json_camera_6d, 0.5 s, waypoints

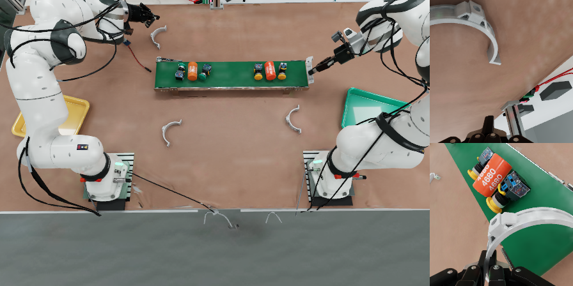R 453 -334 1036, -71 36 61, 43 -46 77, 7. L -306 -666 1170, 69 -24 68, -36 -93 5, 0. Camera 1068, -1 -27 -96
{"right": {"position": [0.453, -0.334, 1.036], "rotation": [-0.558, -0.812, -0.174, 0.432, -0.462, 0.774], "gripper": 0.007}, "left": {"position": [-0.306, -0.666, 1.170], "rotation": [-0.623, 0.280, 0.730, -0.364, -0.930, 0.046], "gripper": 0.000}}

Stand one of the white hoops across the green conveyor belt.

{"right": {"position": [0.401, -0.342, 1.043], "rotation": [-0.399, -0.814, -0.422, 0.101, -0.496, 0.862], "gripper": 0.000}, "left": {"position": [-0.306, -0.666, 1.170], "rotation": [-0.624, 0.279, 0.730, -0.364, -0.930, 0.045], "gripper": 0.000}}
